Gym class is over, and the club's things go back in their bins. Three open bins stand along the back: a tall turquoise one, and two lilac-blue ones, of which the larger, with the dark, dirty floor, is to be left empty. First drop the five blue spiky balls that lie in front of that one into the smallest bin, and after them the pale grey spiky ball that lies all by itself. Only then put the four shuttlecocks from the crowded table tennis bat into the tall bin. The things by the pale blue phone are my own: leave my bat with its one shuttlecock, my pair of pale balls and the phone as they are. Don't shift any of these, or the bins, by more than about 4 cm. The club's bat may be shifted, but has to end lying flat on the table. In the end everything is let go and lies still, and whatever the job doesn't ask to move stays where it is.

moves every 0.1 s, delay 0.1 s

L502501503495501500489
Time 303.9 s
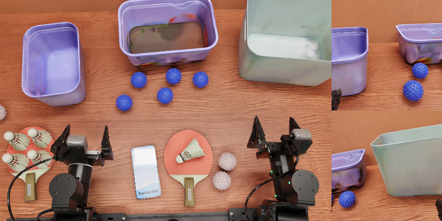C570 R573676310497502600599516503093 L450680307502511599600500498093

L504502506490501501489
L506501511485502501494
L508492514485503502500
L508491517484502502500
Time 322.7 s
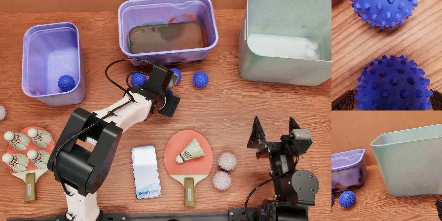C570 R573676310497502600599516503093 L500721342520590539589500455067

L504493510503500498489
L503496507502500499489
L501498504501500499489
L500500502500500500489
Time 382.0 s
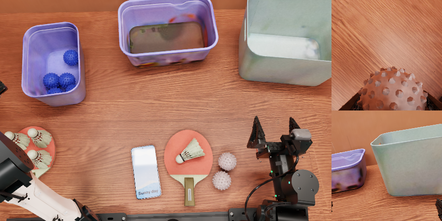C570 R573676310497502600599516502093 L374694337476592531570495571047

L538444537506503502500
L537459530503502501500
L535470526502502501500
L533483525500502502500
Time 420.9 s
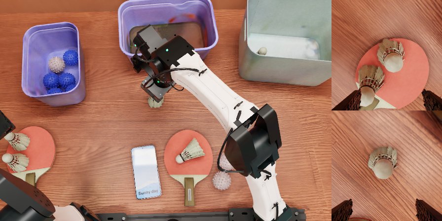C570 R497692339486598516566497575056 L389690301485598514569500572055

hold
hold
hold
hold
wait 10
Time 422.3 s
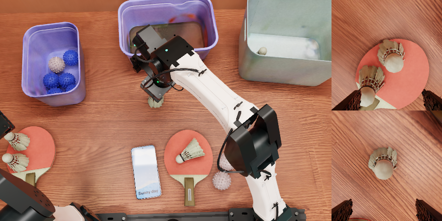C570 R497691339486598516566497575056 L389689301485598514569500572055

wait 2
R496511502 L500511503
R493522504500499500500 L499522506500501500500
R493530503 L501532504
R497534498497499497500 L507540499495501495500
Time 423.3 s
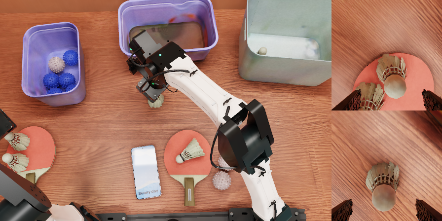C570 R493700342485597518565496576056 L385696305481597517569500572055

R503520495497499498500 L509528497495501495500
R504521494497499497500 L509528496495501495500
R504521494497499497500 L509528496495501495500
R504520494497499497500 L509527496495501496500
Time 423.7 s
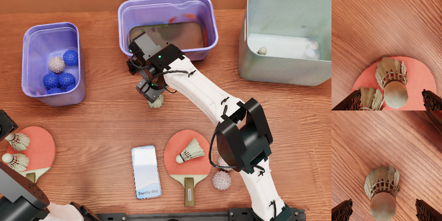C570 R492703343484597519565496576056 L385699305481597518569500572055

R504519494497499497500 L509527496495501496500
R504516493497499497500 L510524495495501495500
R505514493497499497495 L510521495495501495495
R505512493497499497495 L511519495496501496495
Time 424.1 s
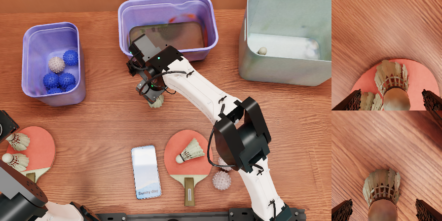C570 R492705343484597519565496576055 L384702306481597518569500572055

R505512493497500497492 L511518495496501496492
R505511493497500497492 L511518495496501496492
R505511493497499498492 L510517495496501496492
R504509494498500498492 L508514496496501497492
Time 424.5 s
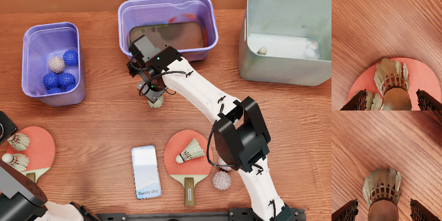C570 R492706343485597518565496576044 L385703305483597516569500572044

R503505496499500499492 L505509497498500498492
R501501499500500500492 L503504499499501499492
R500499500500500500492 L502501501499501500492
R500498501500500500492 L501500501500500500492
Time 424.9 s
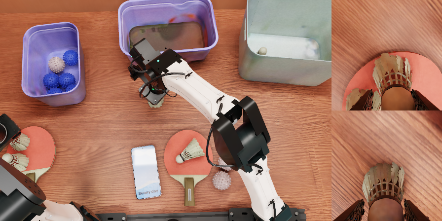C570 R493708341487598516565497576033 L386706304485598514569500572032

R500498501500500500492 L500500500499500500492
R499498501501500500492 L499500499500500500492
R499498501500500500492 L499500499500500500492
R499498500500500501492 L499500499500500500495
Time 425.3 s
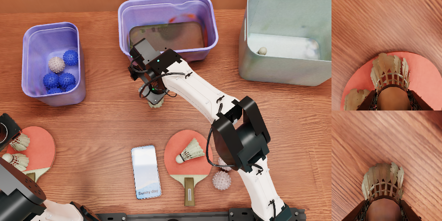C570 R493708342487598516565496576025 L387706304485598514570500572026

R499498501500500501495 L499500499500500500495
R499498501500500501506 L499500499500500500506
R499498501
R499498501
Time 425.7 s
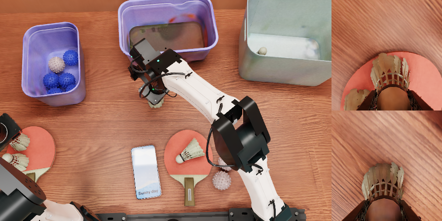C570 R493709341487598516565496576025 L387706304485598514570500572026

R499498501
R499498501
R499498501
R500498501
R499498501
R500498501
R499498501
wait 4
R506486501501502499500 L502493502499501500500
R512472502503503498500 L503487503499503501500
R510471504504503499500 L501485504500503501500
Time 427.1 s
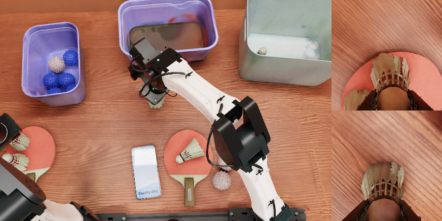C570 R494707341488598515565497576025 L387706304486598514570500571026

R514463507506504500500 L501479507501504503500
R521453511508506500500 L501473509502505504500
R527445514509508500500 L502468510502506504500
R523451515510507501500 L500470510503505505500
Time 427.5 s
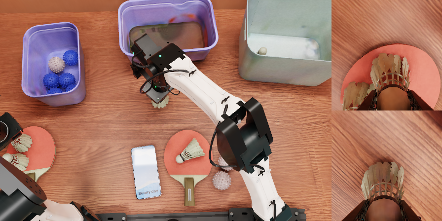C570 R496703340491599514566496575025 L389705304488599512572500569026

R530448516510507500500 L505460513503507506500
R540445515510508498500 L514452514502510505500
R544444517511508498500 L518451517503512506500
R542444518512508499500 L517456517504511507500
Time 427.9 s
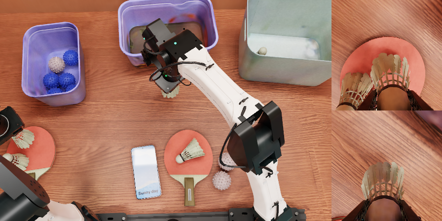C570 R506689344493598520572491569025 L394697306490599511578501562026

R539448515511506499500 L518463514503510506500
R528462510509504498500 L512472509502507505500
R529464510509503498500 L512475509503506505500
R532463509508504497500 L514477509502506504500
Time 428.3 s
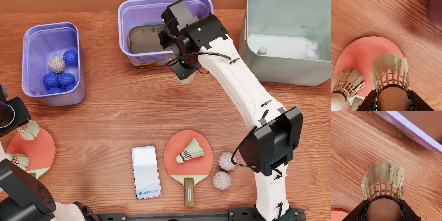C570 R516678349495596527577486562025 L400690310490599512585502553026

R538457510509504498500 L519476510502507504500
R531461510510504498500 L513478509503505504500
R531462508510503498500 L513480509504504504500
R533461507509503498500 L515481509503504504500
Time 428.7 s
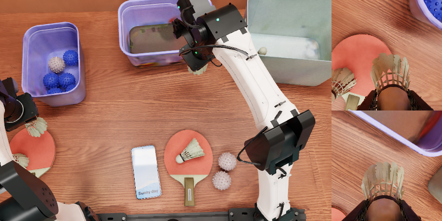C570 R524670352498595532580483557025 L406688313492599512589502546026

R539458508510504497500 L520482510503505503500
R533463507510504498500 L514482508503503503500
R533464506510504497500 L514482508503503503500
R535464506509504497500 L518483509503503503500
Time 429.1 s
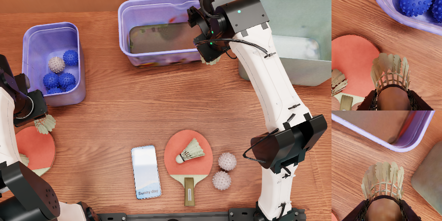C570 R533663356500593537583479552025 L413688315493599511592502540026

R539463507510504497500 L521484510503504503500
R542465509510505497500 L526486512503505502500
R543468508509505497500 L530487513503505502500
R544470508508505497500 L534488514503506502500
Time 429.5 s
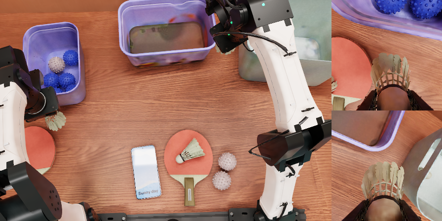C570 R543655359503590543585475546025 L421687318494599511595502531026

R546476509507506496500 L535490514503506502500
R546486510505506496500 L534492514503506501500
R546495512502506496500 L533493514502506501500
R544505513500506496500 L534495514502506501500
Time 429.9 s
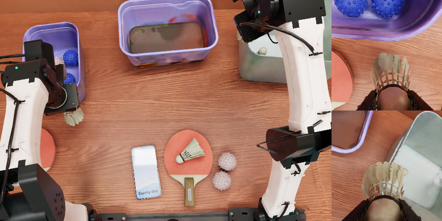C570 R557648363507587549588472537025 L434687322496599511598502520026

R542512515499505497500 L535497516502506501500
R538523516496505498500 L535498516502506500500
R535531515494504499500 L534497518503506500500
R531537515493504501500 L534497519504506500500
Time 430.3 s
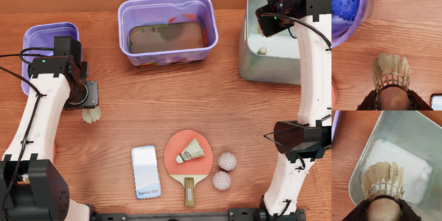C570 R569648366512586550590470530025 L445689324498599510599501510026

R528538514493504502500 L536497520504506500500
R526542512491503503500 L536498519504507500500
R525545512491503503500 L536498519504507499500
R524546512492503503500 L537498518505507499500
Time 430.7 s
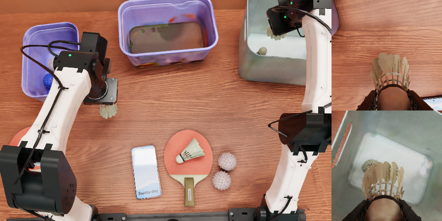C570 R580659372513589544593474525025 L459691329499599510600501498026

R524544511493503503500 L538498519505507499500
R523545508493503504500 L538499518505507499500
R523548508492503504500 L538500519505507499500
R522550506492502504500 L538501518505507498500
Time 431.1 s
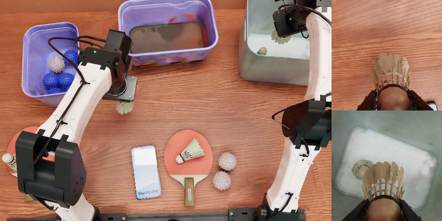C570 R588670376513591540595477521025 L471694333501599512599501486026

R521550506493502504500 L538501518505507498500
R521550504493502504500 L538503517505508498500
R521550503494502504500 L538505517506509498500
R519549502494501504500 L533509515505509498500
